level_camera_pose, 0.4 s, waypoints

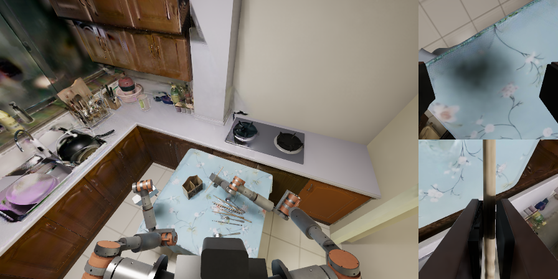R 48 1092 665, -27 65 71, -81 -55 19, 8. L -409 1144 533, 0 97 24, 77 -15 62, 72. Camera 1318, 0 72 69, 100 0 0
R512773416473565571419445519008 L398786383500597524577485562072

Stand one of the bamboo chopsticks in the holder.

R485760414452548573413463467000
